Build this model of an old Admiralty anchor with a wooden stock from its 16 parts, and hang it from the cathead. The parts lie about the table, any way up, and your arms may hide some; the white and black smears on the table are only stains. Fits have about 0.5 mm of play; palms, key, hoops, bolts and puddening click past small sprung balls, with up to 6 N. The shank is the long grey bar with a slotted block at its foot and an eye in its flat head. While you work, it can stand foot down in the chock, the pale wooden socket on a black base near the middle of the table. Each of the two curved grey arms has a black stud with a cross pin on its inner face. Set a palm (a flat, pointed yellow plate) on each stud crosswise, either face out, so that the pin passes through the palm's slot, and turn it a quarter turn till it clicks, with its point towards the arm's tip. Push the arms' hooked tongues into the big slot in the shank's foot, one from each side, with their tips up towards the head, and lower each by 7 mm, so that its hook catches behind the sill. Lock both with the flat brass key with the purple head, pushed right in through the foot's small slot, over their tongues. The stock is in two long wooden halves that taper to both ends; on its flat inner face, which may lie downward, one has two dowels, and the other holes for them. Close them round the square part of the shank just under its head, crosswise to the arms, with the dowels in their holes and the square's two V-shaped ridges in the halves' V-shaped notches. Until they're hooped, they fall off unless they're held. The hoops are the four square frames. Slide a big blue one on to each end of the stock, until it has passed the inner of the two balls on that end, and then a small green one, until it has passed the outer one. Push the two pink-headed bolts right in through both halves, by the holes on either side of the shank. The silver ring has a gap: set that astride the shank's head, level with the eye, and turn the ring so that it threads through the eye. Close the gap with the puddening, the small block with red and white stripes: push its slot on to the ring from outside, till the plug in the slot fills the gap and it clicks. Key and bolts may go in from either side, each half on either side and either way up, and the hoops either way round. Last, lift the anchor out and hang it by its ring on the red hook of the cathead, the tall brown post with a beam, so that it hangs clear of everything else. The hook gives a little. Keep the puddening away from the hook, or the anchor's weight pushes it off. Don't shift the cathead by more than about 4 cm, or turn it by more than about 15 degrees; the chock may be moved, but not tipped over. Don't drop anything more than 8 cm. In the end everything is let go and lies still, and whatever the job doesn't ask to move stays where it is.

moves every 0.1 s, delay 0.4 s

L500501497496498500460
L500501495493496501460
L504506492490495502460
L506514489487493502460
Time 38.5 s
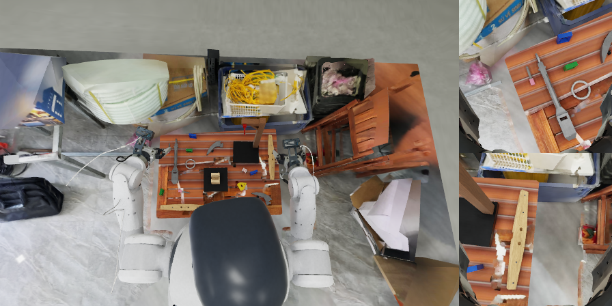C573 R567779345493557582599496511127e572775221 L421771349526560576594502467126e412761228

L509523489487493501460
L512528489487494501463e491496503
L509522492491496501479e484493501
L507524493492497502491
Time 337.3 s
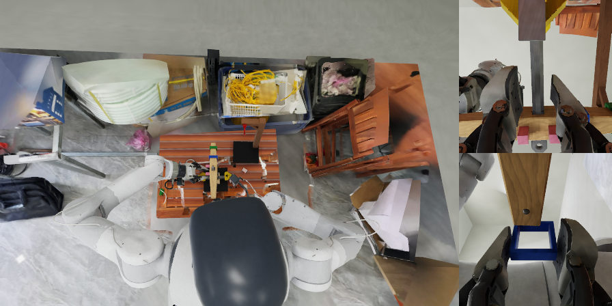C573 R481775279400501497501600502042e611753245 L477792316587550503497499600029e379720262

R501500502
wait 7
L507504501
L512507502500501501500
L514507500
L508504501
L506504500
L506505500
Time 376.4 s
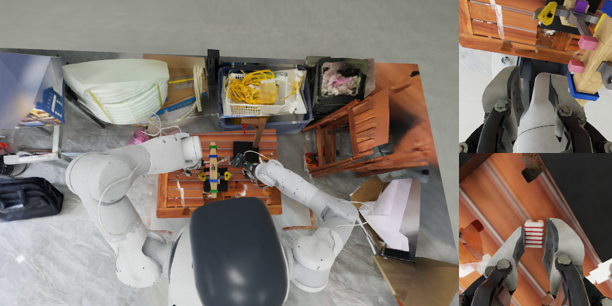C573 R520825329459587527556500583018e605748265 L463764315498600498597502524025e428641280

L487523517501497500500
L482529518501496500500e489526517
L488518511e490517510
L490519510500497500500
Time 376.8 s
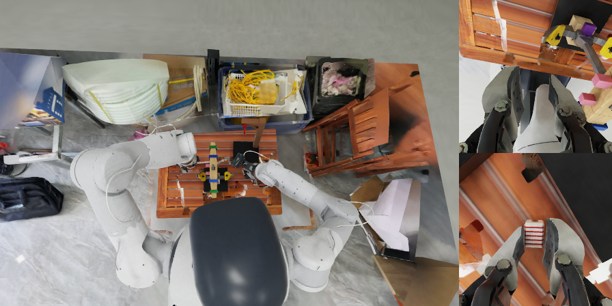C573 R520825329459587527556500583018e605748265 L457773321499600499596501529025e426648286

L489525515501497500500
L485531516500497501500
L490519510
L492520508501498500500e493520508
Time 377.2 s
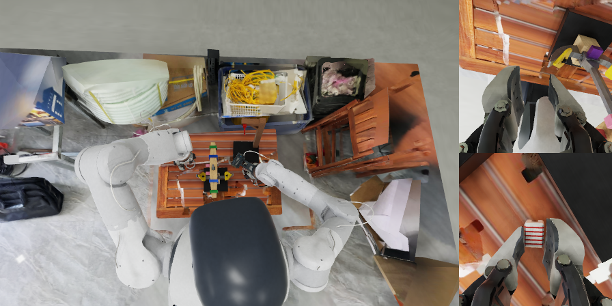C573 R520825329459587527556500583018e605748265 L452781326499600499595501532025e424654290

L491528511501497500500e491526510
L489535510500496500500
L494521508
L495521507501498500500
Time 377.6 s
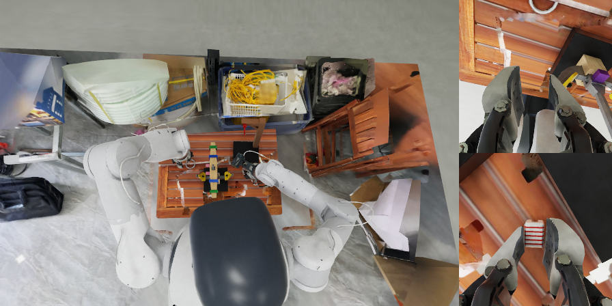C573 R520825329459587527556500583018e605748265 L448790330499600499593501536025e424662295

L495525508501497500500
L494527505
L496522505501498500500
L497514505e495515502
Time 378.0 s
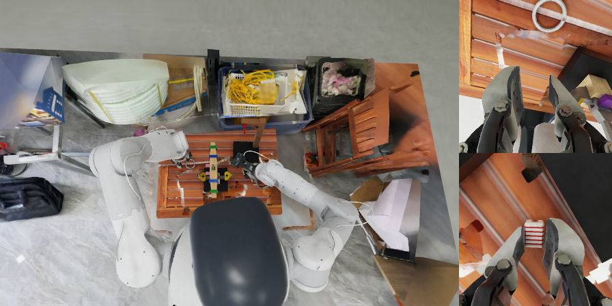C573 R520825329459587527556500583018e605748265 L445802334499600499592501539025e422673299

L499511503e495513501
L500510504500498500500
L499510502
L499508502
